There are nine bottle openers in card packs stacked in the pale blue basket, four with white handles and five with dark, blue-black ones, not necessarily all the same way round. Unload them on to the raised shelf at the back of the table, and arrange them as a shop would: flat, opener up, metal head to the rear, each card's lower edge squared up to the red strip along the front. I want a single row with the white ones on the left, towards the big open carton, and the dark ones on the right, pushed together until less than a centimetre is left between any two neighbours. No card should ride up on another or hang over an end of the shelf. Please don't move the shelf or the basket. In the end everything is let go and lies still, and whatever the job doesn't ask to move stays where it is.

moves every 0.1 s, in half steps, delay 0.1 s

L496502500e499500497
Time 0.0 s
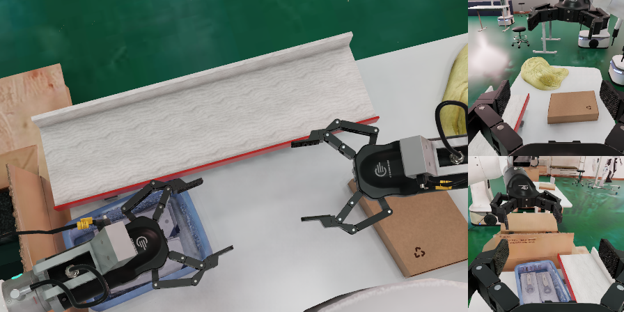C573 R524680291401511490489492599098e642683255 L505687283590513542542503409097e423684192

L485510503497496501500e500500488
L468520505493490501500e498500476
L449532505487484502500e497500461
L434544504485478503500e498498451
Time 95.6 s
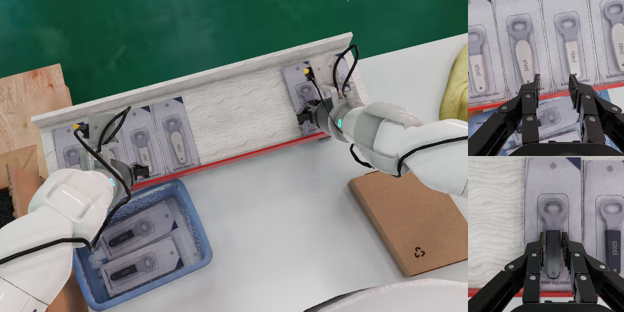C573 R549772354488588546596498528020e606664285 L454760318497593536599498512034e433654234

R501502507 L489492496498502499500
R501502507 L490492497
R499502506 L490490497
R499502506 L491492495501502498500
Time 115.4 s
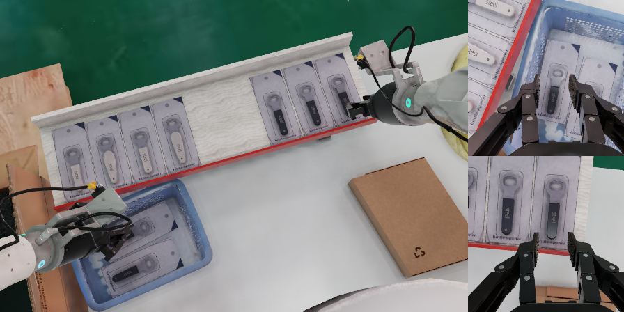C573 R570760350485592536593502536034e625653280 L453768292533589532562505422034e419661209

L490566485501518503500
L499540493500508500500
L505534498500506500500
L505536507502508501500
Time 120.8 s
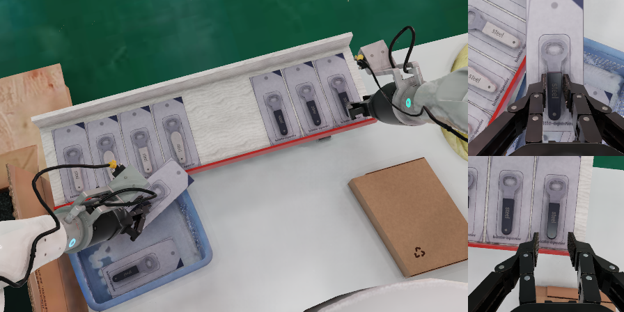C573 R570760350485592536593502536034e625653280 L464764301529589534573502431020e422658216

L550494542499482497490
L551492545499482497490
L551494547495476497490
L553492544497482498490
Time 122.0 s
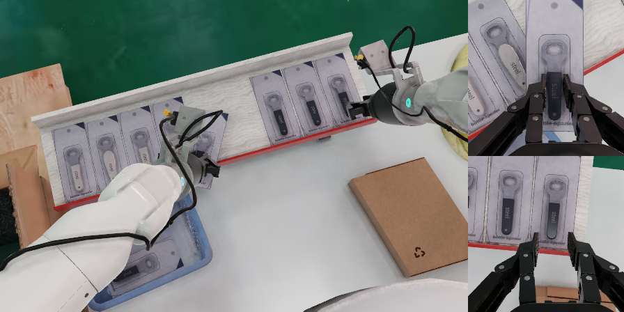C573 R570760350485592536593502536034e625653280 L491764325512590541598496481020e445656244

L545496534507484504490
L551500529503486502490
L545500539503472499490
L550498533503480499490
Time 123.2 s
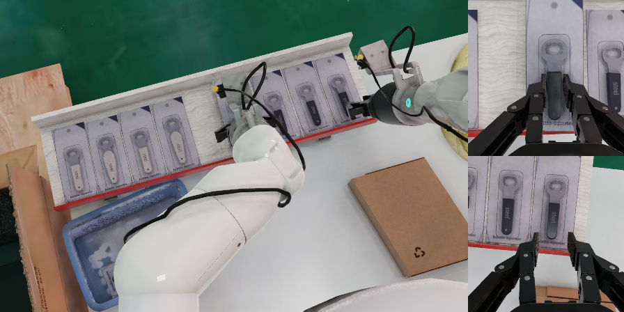C573 R570760350485592536593502536034e625653280 L512767344492589546596495527020e486661259

L510512503
L506512501
L501516498
L498514499
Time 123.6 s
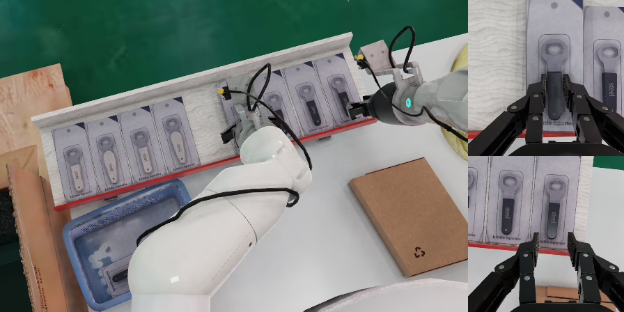C573 R570760350485592536593502536034e625653280 L514769345492589546596494528020e489663258

L500512500
L500506500
hold
hold
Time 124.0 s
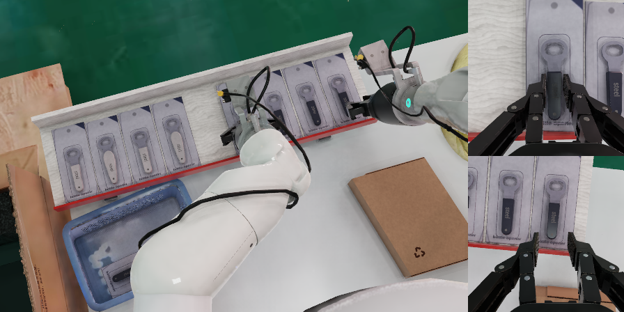C573 R570760350485592536593502536034e625653280 L513771345492589546596494528020e490665258

hold
L502500501500500500506
L502504501
L503504499500500500509
hold
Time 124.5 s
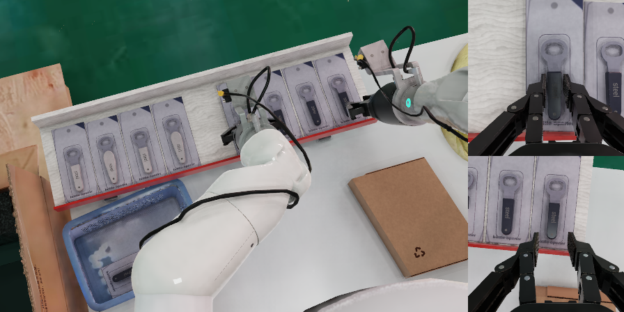C573 R570760350485592536593502536034e625653280 L514772345492588546596494528020e490665258

L500502500500500500514
hold
L500500500500500500511
L498500499
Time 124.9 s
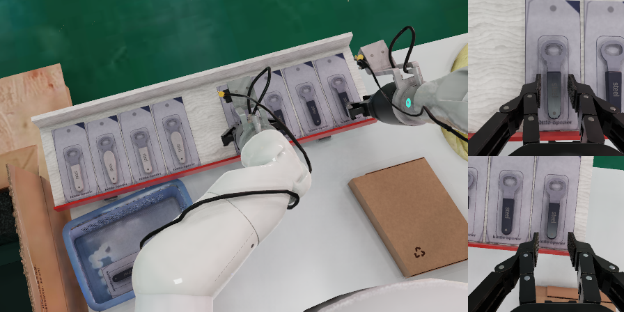C573 R570760350485592536593502536034e625653280 L514772345492588546596494528032e490665258

hold
hold
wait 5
L499486497500508500500
L499470493499514502500
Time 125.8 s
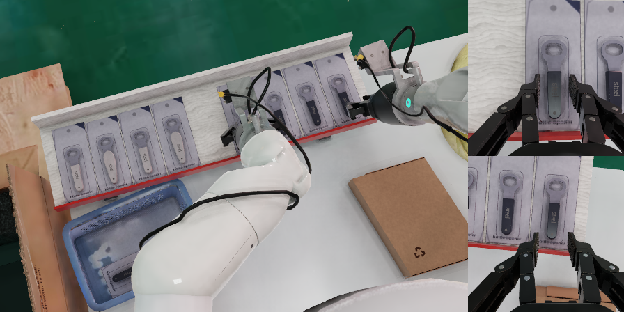C573 R570760350485592536593502536034e625653280 L514772344493589546596494527034e488665258

L480460482499520502500
L468460471499528502500
L446476458499526502500
L433486453499522502500
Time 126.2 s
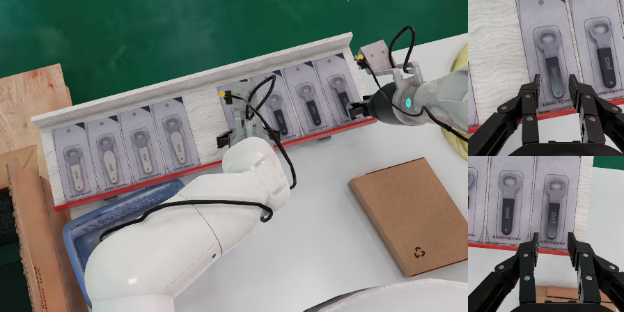C573 R570760350485592536593502536034e625653280 L513766338500589546600495509034e475661257

L437492453499522502500
L439494454496520500500
L442498451491522500500
L452496459491516500500
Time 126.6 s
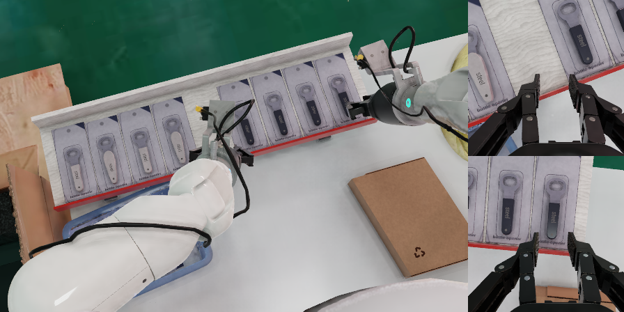C573 R570760350485592536593502536034e625653280 L502765328507590542599497490034e456658251

L456494459491518495500
L459494454491524495500
L455496461491516495500
L458494460495518493500
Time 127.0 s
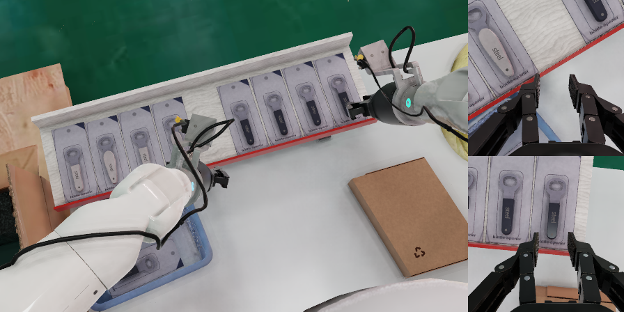C573 R570760350485592536593502536034e625653280 L494765318514593534596495473034e444656244

L457494455498522492500
L452498455497516494500
L456500452498518495500
L455498449501522494500
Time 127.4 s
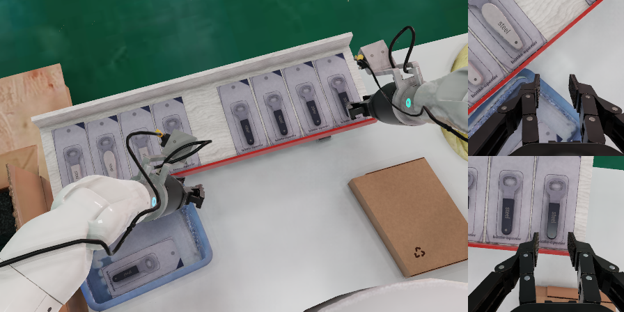C573 R570760350485592536593502536034e625653280 L486764309523593529590491457034e434656235

L450502446501518494500
L450502446502516497500
L451500445504520497500
L449500444504520497500
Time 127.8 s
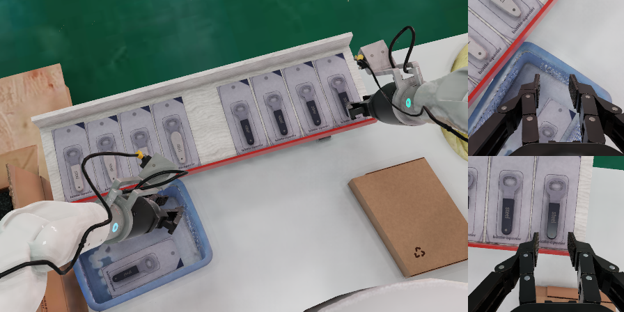C573 R570760350485592536593502536034e625653280 L477765298530592526581491442034e426658224

L467500465502508497500
L464500466503508499500
L463498456504518500500
L449500444503520502500
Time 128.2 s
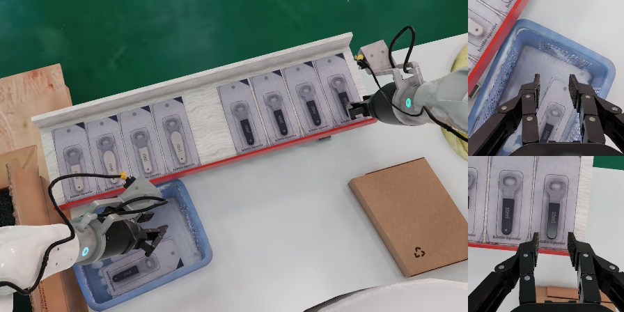C573 R570760350485592536593502536034e625653280 L470764290533591525573492432034e421658214

L465500464502510501500
L466502467503508502500
L463506456507518504500
L451510445504520505500
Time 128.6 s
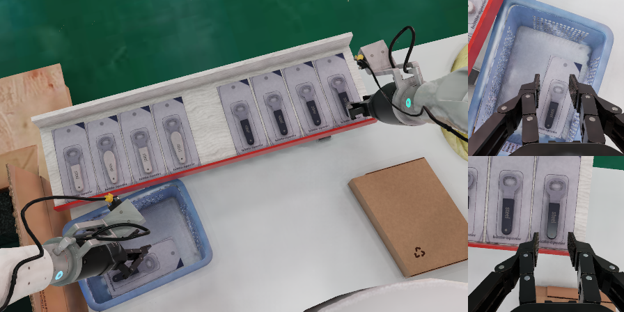C573 R570760350485592536593502536034e625653280 L462765281534591524564496423034e418658207

L459532454502520505500
L469552469500520504500
L479558472501518503500
L493554484500514500500
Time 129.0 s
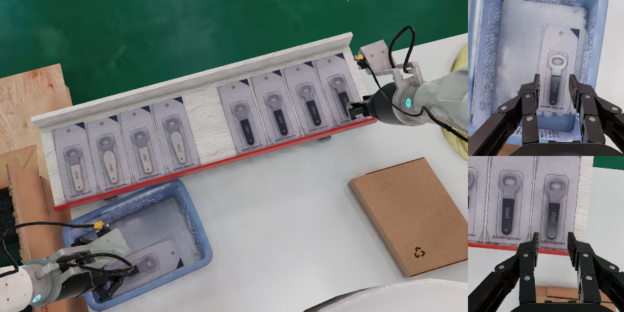C573 R570760350485592536593502536034e625653280 L454772272534592520550500414034e417660202

L502548497498510499500
L509540505500506500500
L510532506501506498500
L503526502
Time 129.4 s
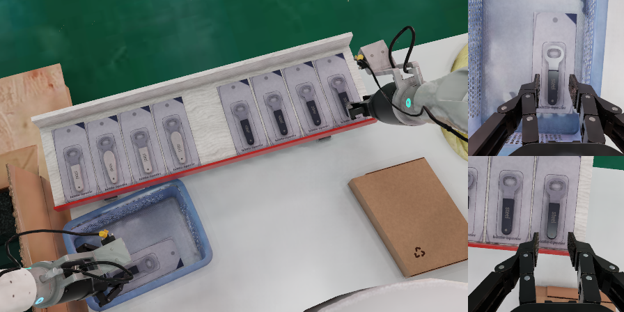C573 R570760350485592536593502536034e625653280 L453782270534592517544500410034e419665205

L503520504500502500500
L507516504500504500500
L503514506
L503514504500504500500
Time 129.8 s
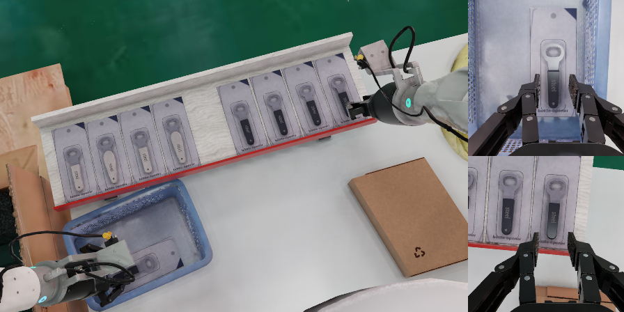C573 R570760350485592536593502536034e625653280 L453786270535592516542500409034e420667206

L503514502
L505514503
L504508505
L503502506
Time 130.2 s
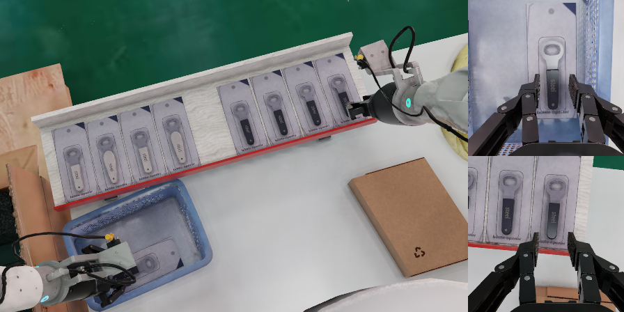C573 R570760350485592536593502536034e625653280 L453789270535593515540499408034e421669208

L502500505
L502500505
L501500503
hold
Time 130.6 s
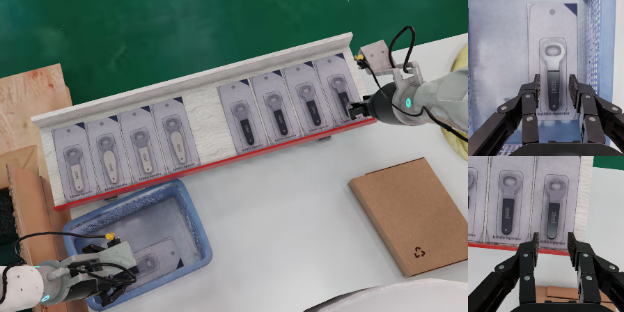C573 R570760350485592536593502536034e625653280 L454789270535592515540500408034e421669208

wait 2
L499512502
L500522500498500499500
L504518497
L507514499497500498500
L504516500
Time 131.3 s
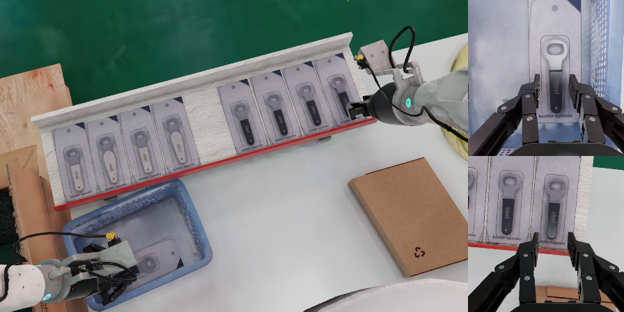C573 R570760350485592536593502536034e625653280 L453792271535592515541499409034e422671210

L504516497498498499500
L506516497
L501510498
L503510499498500499500
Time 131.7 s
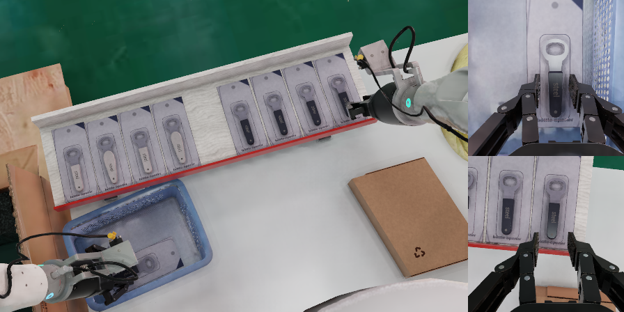C573 R570760350485592536593502536034e625653280 L454795270536592514541498409034e423673211

L502512501
L505510498
L504504497498500499466
L501502498498500499466
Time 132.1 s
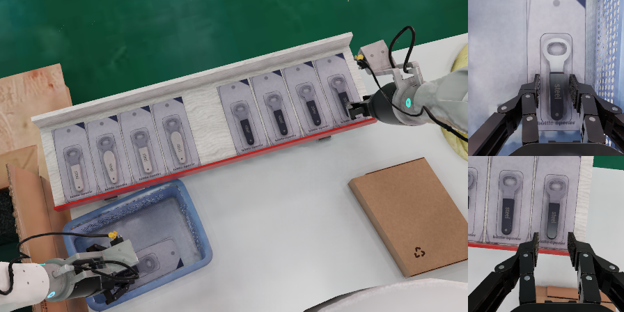C573 R570760350485592536593502536034e625653280 L454796271536592514542497409029e424674212

L500502496498500499477
L502502497500500500481
L500502496500500500481
L500502496500502500481
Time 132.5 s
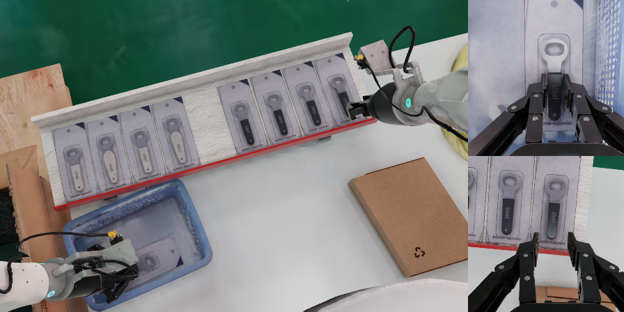C573 R570760350485592536593502536034e625653280 L454796271536592514542497409020e424674212

L500502496
hold
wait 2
L499480497
L499460497
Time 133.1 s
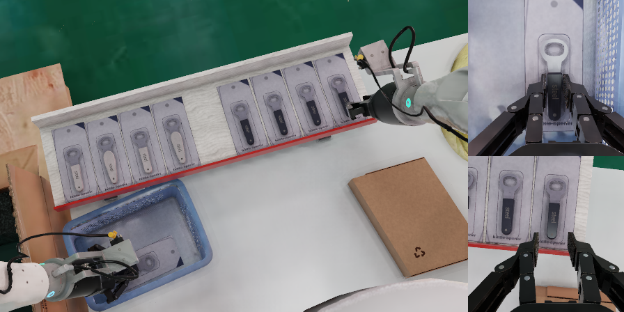C573 R570760350485592536593502536034e625653280 L454796270537592513542497409020e424674212

L495428504
L491410511
L493394512502498501490
L495384513
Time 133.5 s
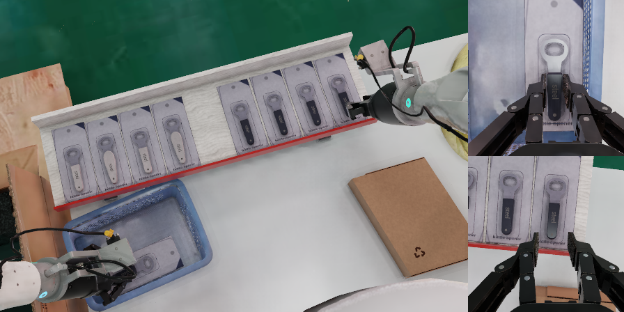C573 R570760350485592536593502536034e625653280 L455783269537592512542495409020e421667209

L507396536504486500490
L519414556504474500490
L529450567503470502490
L532478573505470503490
